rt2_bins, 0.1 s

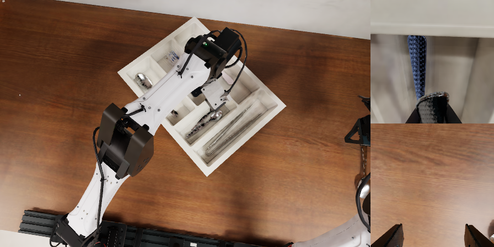R 347 -436 117, -11 17 -98, 3 -98 -18, 45. L 471 13 69, 23 12 -97, -75 65 -10, 14. Camera 152 6 747, 26 4 -96, 15 -99 0

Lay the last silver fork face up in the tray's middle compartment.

0 127 121 126 125 129 127 129 128 128 125 128 129 128 255
